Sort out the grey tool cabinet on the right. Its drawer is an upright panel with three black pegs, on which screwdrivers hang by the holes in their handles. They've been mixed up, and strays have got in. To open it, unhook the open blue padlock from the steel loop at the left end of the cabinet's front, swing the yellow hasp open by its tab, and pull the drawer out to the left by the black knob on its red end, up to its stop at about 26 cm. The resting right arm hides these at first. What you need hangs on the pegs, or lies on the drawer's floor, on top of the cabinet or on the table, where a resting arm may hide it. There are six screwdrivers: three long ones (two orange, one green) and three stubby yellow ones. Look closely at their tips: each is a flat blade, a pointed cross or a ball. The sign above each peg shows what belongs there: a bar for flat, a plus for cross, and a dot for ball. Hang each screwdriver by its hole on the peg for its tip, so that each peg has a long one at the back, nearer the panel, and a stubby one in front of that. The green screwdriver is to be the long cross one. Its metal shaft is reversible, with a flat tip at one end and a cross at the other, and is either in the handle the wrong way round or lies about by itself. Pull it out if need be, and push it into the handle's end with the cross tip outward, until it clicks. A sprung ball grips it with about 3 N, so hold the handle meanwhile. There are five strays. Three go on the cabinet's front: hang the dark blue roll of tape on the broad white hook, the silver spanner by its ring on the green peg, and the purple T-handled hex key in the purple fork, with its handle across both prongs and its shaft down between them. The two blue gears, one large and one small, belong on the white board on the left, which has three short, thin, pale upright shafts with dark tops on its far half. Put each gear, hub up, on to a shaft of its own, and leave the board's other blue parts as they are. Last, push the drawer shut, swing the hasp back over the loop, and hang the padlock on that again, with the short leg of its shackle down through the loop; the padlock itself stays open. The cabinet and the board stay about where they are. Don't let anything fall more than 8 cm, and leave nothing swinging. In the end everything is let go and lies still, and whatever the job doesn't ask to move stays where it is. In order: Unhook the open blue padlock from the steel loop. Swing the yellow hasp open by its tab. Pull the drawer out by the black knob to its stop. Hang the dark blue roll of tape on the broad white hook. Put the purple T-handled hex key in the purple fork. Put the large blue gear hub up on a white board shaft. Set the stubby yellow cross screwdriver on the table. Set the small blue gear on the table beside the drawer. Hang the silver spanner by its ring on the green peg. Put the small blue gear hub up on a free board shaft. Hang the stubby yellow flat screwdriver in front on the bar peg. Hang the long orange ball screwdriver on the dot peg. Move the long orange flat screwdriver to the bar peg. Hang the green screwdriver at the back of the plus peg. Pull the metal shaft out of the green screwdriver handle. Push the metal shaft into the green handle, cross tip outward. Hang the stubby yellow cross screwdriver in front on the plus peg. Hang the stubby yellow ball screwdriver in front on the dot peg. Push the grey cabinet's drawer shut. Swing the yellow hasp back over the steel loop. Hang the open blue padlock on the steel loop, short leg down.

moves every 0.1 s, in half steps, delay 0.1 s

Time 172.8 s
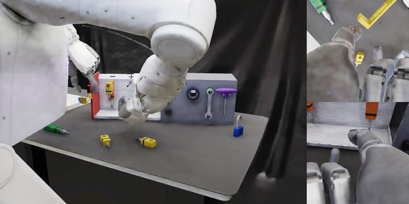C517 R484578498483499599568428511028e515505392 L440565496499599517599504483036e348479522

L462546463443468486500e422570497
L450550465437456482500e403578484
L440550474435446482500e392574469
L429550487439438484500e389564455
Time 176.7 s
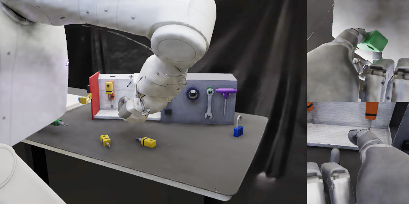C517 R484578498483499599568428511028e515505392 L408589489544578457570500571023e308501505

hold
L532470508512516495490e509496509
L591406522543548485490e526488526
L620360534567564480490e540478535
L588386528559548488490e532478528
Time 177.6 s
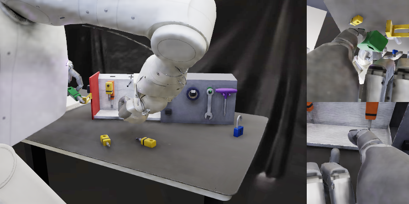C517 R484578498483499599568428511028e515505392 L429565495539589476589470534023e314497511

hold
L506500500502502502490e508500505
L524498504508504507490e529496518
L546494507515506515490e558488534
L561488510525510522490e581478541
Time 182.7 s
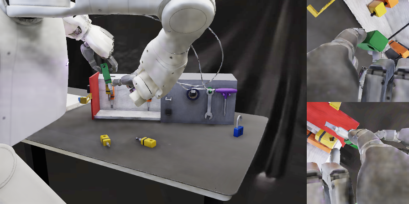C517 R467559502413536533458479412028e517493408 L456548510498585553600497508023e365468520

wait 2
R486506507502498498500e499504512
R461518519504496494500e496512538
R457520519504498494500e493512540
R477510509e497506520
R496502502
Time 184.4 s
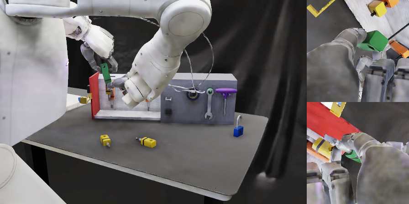C517 R461562505413538532459482410010e516495413 L456548510498585553600497508023e365468520

R504514496
R506518494
R507520492
R507520492e499522488
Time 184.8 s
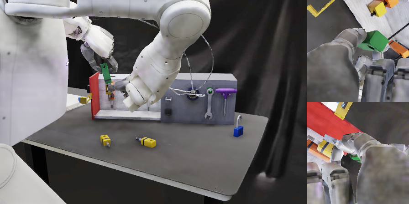C517 R462566504413538532459482411010e516497412 L456548510498585553600497508023e365468520

R504518494e499522484
R505518492
R505516492
R504514494
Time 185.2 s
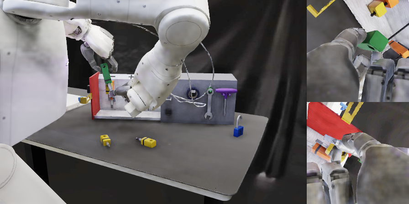C517 R463570503413538532459482411010e516500411 L456548510498585553600497508023e365468520

R502512496
R502512496
R502510496e499518486
R502510496e499518484
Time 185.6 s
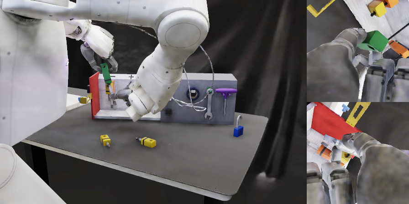C517 R463572502413538532459482410010e515501411 L456548510498585553600497508023e365468520

R504510494
R502508496
R502506498
R500504498
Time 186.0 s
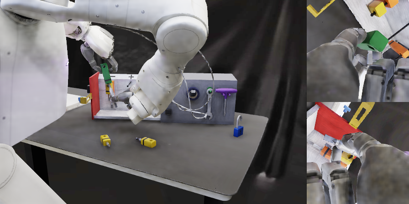C517 R465574501413538532459482411010e515504409 L456548510498585553600497508023e365468520

R500506498e499512488
R500506498e497516486
R502508496
R502508496
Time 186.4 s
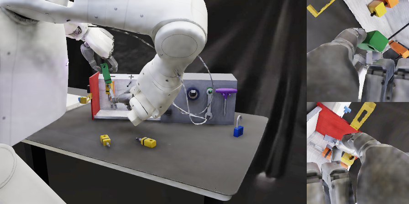C517 R465575501413538532459482411010e515506408 L456548510498585553600497508023e365468520

R502506496
R502506498
R500506498
R500506496e497512490
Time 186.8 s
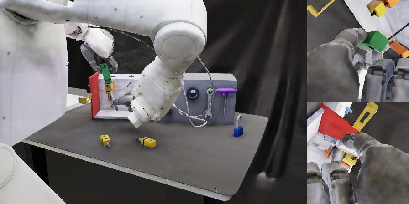C517 R465576501413538532459482411010e515506408 L456548510498585553600497508023e365468520

R502506498e497514488
R502504498
hold
hold
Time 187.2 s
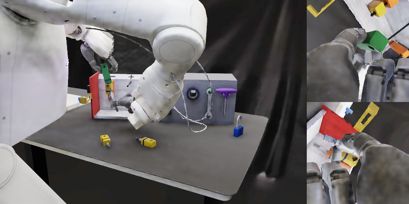C517 R465577500413538532459482411010e514508407 L456548510498585553600497508023e365468520

hold
R500504496498496494493e502494504
R505512490499486480493e505480512
R513520483498476466493e507464520
R530528476497470454493e508450525
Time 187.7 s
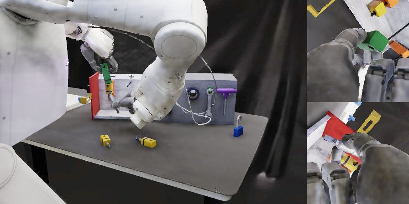C517 R466579498416548526464486408010e515504408 L456548510498585553600497508023e365468520

R554530469498468446493e508440525
R574526467496470442493e507432520
R584518469496476446493e503436514
R578508477497482458493e501448508
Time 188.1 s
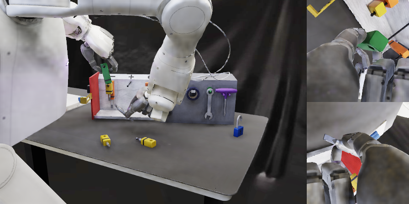C517 R482586490442582505483494402010e516492413 L456548510498585553600497508023e365468520

R553502483498488474493e500468504
R520500495499496490493e500488502
R502500500
hold
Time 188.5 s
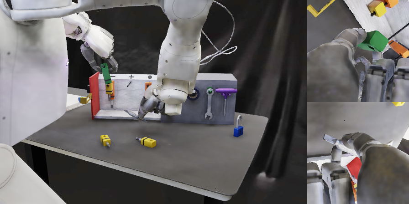C517 R488586488452588501487495401010e516486414 L456548510498585553600497508023e365468520

hold
hold
R502508498500498494493e499496508
R509526493499492478493e494484528
R521538485499484460493e487468549
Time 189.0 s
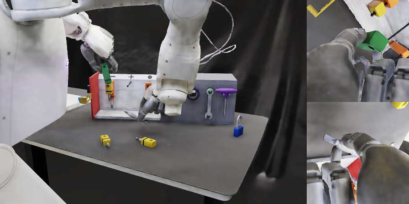C517 R489588488456590500489495401010e516485416 L456548510498585553600497508023e365468520

R539534483501482450493e480456561
R553520485505482450493e474452560
R555504490507484458493e475456548
R536496496504488474493e482472529
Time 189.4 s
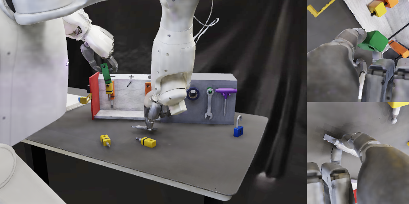C517 R500594484494600499502499400010e512477427 L456548510498585553600497508023e365468520

R512496499501496490493e493488512
hold
hold
hold
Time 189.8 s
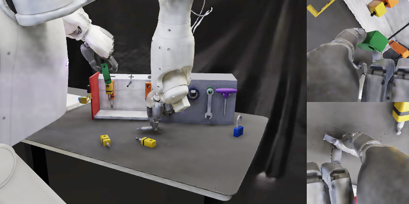C517 R501594484498600499503500400010e510474430 L456548510498585553600497508023e365468520

hold
R500506500
R500512500
R500512500
R500508500
R500504500
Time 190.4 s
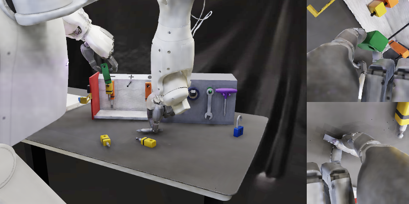C517 R501596484498600499503500400010e510475431 L456548510498585553600497508023e365468520

R500502502
R498502502500500500517
R498502500500500500517
R500500500500500500511
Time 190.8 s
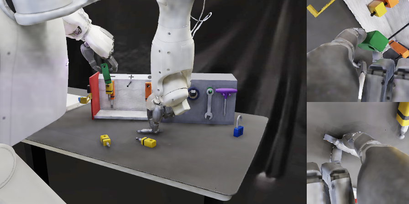C517 R501596484499600500503500400020e510476431 L456548510498585553600497508023e365468520

hold
hold
hold
hold
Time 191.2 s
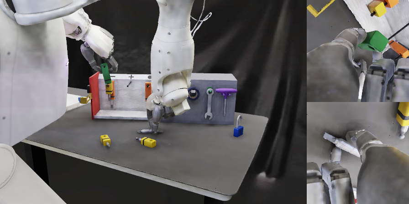C517 R501596484499600500503500400021e510475431 L456548510498585553600497508023e365468520

R500490500
R500482500
R502466498
R502452498
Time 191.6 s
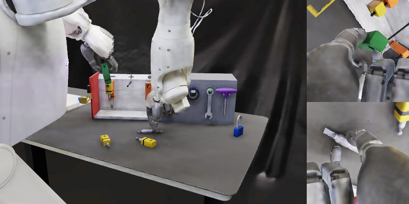C517 R501592484498600500504500400021e510472430 L456548510498585553600497508023e365468520

R486460495
R469474490
R480488493
R498496500
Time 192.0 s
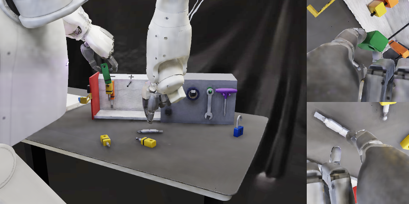C517 R497586483498600500504500400021e509467427 L456548510498585553600497508023e365468520

hold
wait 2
R496504498500500498500e502504498
R486514495497500490500e504510496
R476522492495500480500e506516496
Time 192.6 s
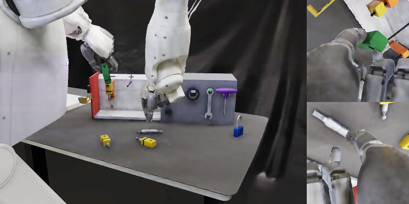C517 R496587482502600498504498400021e510467427 L456548510498585553600497508023e365468520

R474518496498498474500e506520496
R478508505502496470500e508520495
R485496511506496472500e506516494
R491494509507498482500e504510496
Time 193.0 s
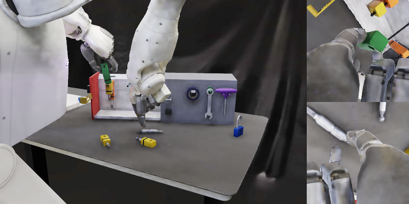C517 R492589483523597500506499400021e511471426 L456548510498585553600497508023e365468520

R496498504504500494500e502504500
hold
hold
hold
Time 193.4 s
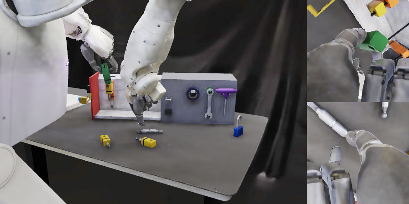C517 R491588484526597502506500400021e511472426 L456548510498585553600497508023e365468520

hold
R502510502500502500500
R504520506500506500500
R504524504
R502522500
R502518500
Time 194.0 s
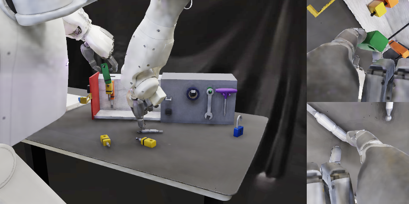C517 R492593484526597501503500400021e511475427 L456548510498585553600497508023e365468520

R502514502e507522490
R502512500e509520487
R502510498
R500506500
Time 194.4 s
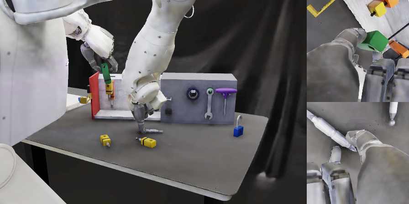C517 R492595484526597501503500400021e512478427 L456548510498585553600497508023e365468520

R500504500500500500493
R500506500500500500493
R500504502e505512490
Re505510488
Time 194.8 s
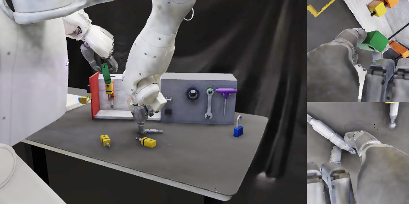C517 R492596484526597501503500400017e512480427 L456548510498585553600497508023e365468520

R500500498500500500484
R500500498500498500484
R500500500500500498493
R500500502500500500493
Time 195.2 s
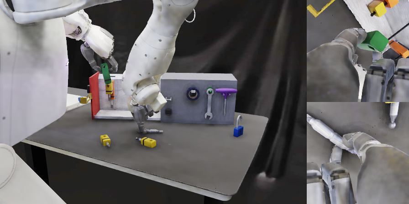C517 R492596484526596501503500400010e513480426 L456548510498585553600497508023e365468520

R500500500500500500493
R500490498
R500480500
R502470500
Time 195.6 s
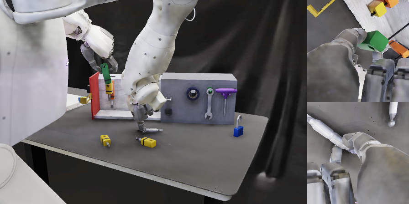C517 R492595484526596501503500400010e513479425 L456548510498585553600497508023e365468520

R502462500
R500476500e506492476
R500494500e505504486
hold
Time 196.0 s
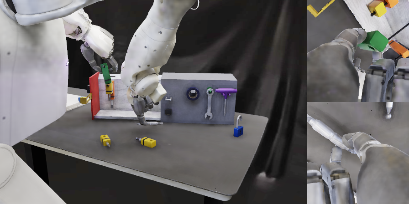C517 R492590484526596501503500400010e514476421 L456548510498585553600497508023e365468520

hold
hold
R500500500500502502493e500500498
R498500498499508508493e502504494
R496500498499518514493e505508488
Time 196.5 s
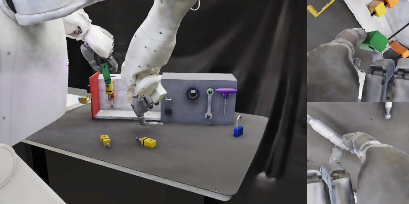C517 R492590484524597500500500400010e514477420 L456548510498585553600497508023e365468520

R494500498497528520493e507512482
R492498497498536524493e507514478
R490498495498542528493e508516472
R490496497498546534493e508518468
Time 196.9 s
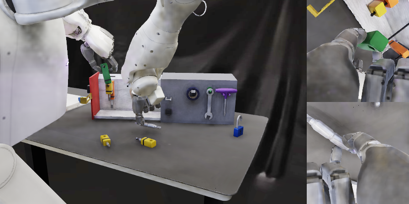C517 R490589483505600494474496403010e516480415 L456548510498585553600497508023e365468520

R492492497498550536493e508518464
R494490500498552538493e506518462
R494488500498552538493e506518462
R496484502497552540493e505518460
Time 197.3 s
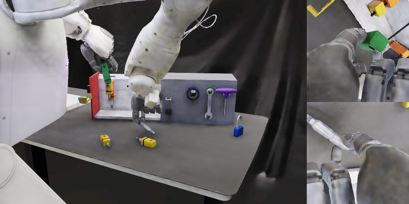C517 R488587483475597496443482420010e517483408 L456548510498585553600497508023e365468520

R500484502498550538493e503516460
R504482502498548536493e502514462
R506482502498546534493e500512464
R506482502498542532493e500510468
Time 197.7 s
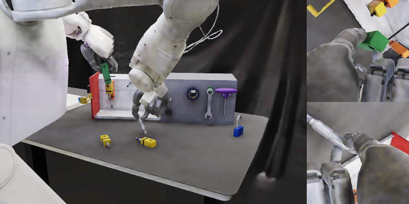C517 R488584483452587507427464442010e517486401 L456548510498585553600497508023e365468520

R508484501498536528493e498508472
R508486501501528522493e498506476
R506490502499520516493e499506482
R504494502499512510493e499504490
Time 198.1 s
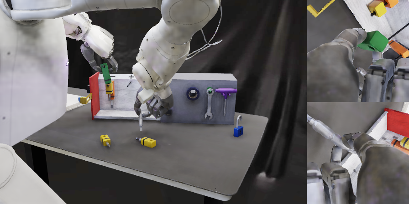C517 R489580484438576520423448462010e517488395 L456548510498585553600497508023e365468520

R502498498500506504493e500500496
hold
hold
hold
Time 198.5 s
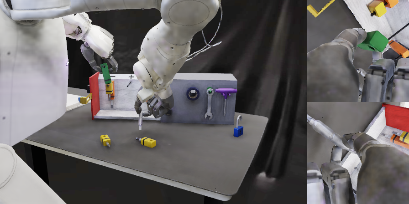C517 R490580484438575522423447464010e517488394 L456548510498585553600497508023e365468520

hold
R500500502e500500502
R496500504500502504493e500502502
R490500505499506508493e500504502
R486500507499510514493e500508504
R481500511497514518493e500510506
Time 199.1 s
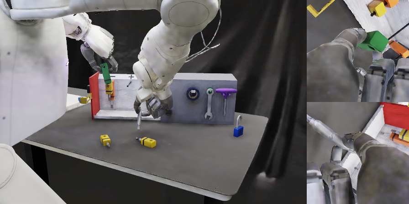C517 R488580485435572524425443467010e517489394 L456548510498585553600497508023e365468520

R477500513497518520493e499512508
R475500514496520524493e500514506
R473498516496522528493e500518506
R469498516494524532493e499518508
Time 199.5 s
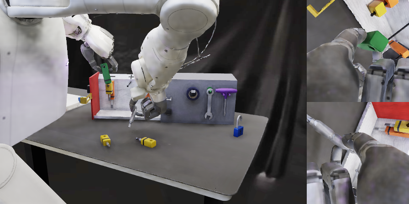C517 R483580488427559534433428481010e517493396 L456548510498585553600497508023e365468520

R469498518494526534493e499520508
R469498520492530536493e498524506
R469498518490532537493e498526506
R469500518489532539493e496528504
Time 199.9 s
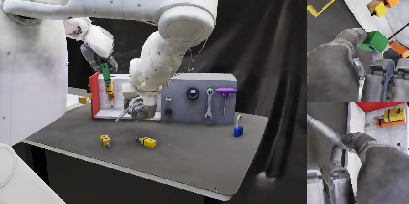C517 R477579492422543546451413497010e517497397 L456548510498585553600497508023e365468520

R471498518487532543493e496530504
R471498518485534545493e494530502
R473500516483536545493e494532502
R475500514483536545493e492530499
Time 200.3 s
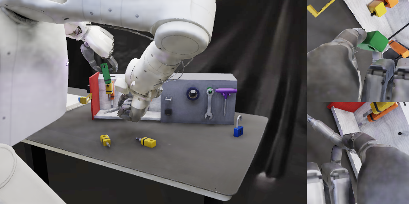C517 R470578496427521565489402518010e515504397 L456548510498585553600497508023e365468520

R479500515483534545493e492532497
R481500513481534547493e490532495
R481500509479534549493e488532493
R486500507479532547493e489530491
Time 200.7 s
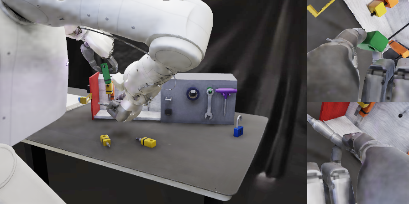C517 R466578499440508579525407529010e514510396 L456548510498585553600497508023e365468520

R488500507479532547493e489530489
R490500505481530545493e487528489
R494500504481528545493e487526487
R496500504481526543493e487524487
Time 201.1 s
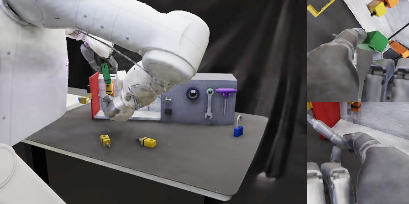C517 R464578500458503591562428531010e511516394 L456548510498585553600497508023e365468520

R498500502481524541493e487522487
R500500500484524537493e489520487
R500500500486522535493e489518487
R502500500488518531493e489516487
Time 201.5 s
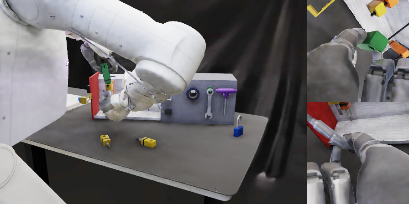C517 R464578500476506597587458524010e508521391 L456548510498585553600497508023e365468520

R504500498490514527493e491514489
R502500498490512523493e493510491
R502500498493510518493e495508492
R502500500495508512493e494506494
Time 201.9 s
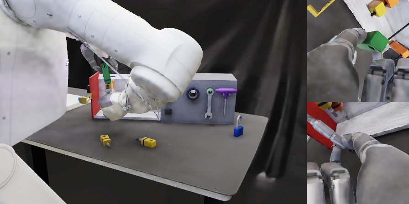C517 R465577500485509598595475517010e507523389 L456548510498585553600497508023e365468520

R500500500497504508493e496504498
Re498502500
hold
hold
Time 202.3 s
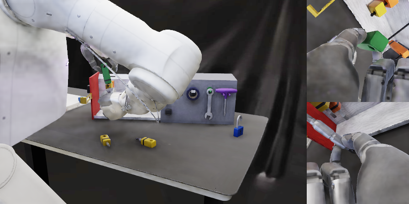C517 R465577500486510599596479516010e506524388 L456548510498585553600497508023e365468520

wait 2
R498498500
R496496500502500502493
R498496502
R498496502502500502493
R496494502502500504493
R496494502
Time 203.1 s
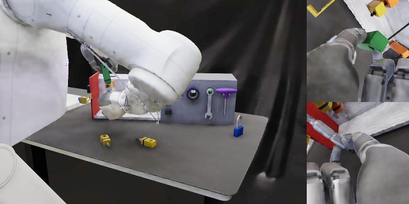C517 R464576500486508599597481516010e506524388 L456548510498585553600497508023e365468520

R498494502
R498494502
R500494502
R500494502
